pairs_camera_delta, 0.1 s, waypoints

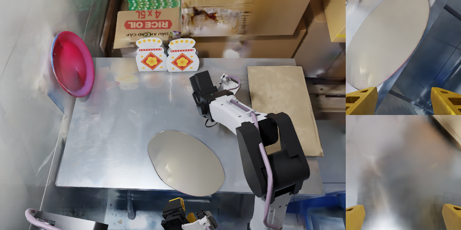R 168 -29 899, 38 -5 92, 81 50 -30, 77. L 36 270 756, 24 -44 87, 53 81 26, 52. Camera 825, -4 -46 -89

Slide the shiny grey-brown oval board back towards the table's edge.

R: position x=-49 y=+13 z=-14 rotation rx=+2.1 ry=-3.7 rz=-9.3 grip=+1 | L: position x=-5 y=-10 z=-14 rotation rx=+11.2 ry=-0.1 rz=+7.3 grip=-7
